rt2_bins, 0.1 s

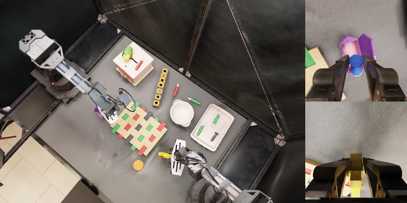R 19 -202 50, -11 24 -97, -88 -47 -1, 21. L -3 187 76, 0 33 -94, 35 89 31, 24. Camera -63 -174 1107, 22 18 -96, 61 -79 -1

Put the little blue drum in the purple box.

0 128 128 127 128 128 129 255 129 128 126 128 128 128 255
